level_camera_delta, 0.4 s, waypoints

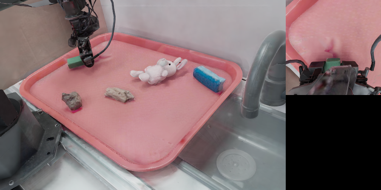R -181 284 536, 0 100 0, 25 -1 -97, 28. Camera 310, -10 62 78, 99 16 0

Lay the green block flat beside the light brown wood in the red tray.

R507478478502468499472
